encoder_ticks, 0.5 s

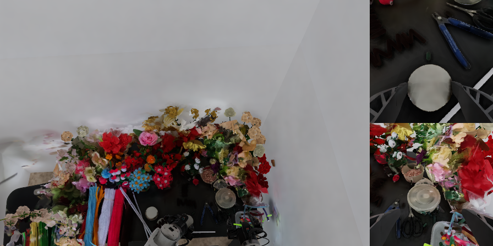R joints -138 -77 88 -109 6 4 -1, 255 -213 173, 81 9 -58, 14 -99 3, 82. L joints 102 -79 -59 -78 8 29 -10, 272 21 34, 38 -36 -85, -67 -74 2, 58. Camera 28 1 1495, 47 0 -88, -5 -100 -2
477,1177,3046,809,2115,2091,2032,82,3214,1147,1372,1159,2136,2374,1931,58

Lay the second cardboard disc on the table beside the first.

477,1177,3046,809,2115,2091,2032,82,3201,1139,1373,1210,2135,2337,1933,47
